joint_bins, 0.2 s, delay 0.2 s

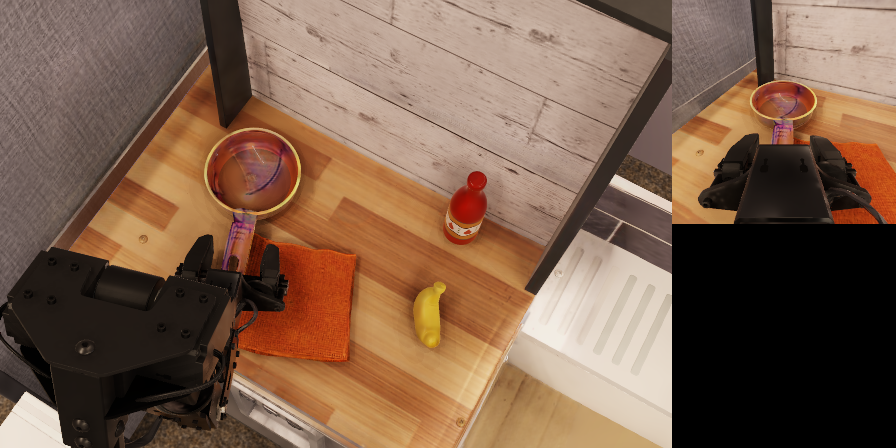R joints 18 27 65 -7 -70 1, 279 117 29, 83 39 -40, 42 -91 0, 48. Camera 91 -105 773, 32 20 -92, 53 -85 0

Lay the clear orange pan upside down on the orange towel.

128 128 128 128 128 128 0
